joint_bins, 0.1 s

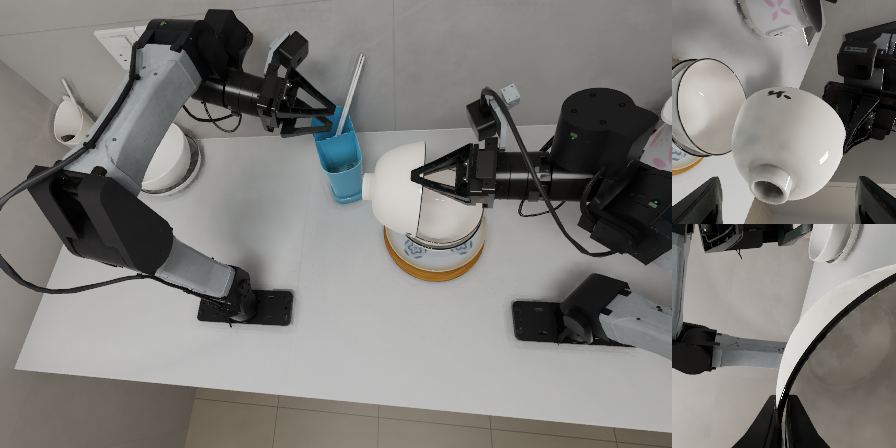R joints 44 46 41 -8 -37 66, 135 -35 308, 13 97 -18, 26 -21 -94, 6. L joints -10 88 85 -82 71 11, 238 106 311, -14 -94 -32, -32 -26 91, 65. Camera -114 -9 727, 39 18 -90, 8 -98 -16

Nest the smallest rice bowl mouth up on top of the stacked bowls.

133 134 138 111 134 114 0 127 127 127 128 128 127 169
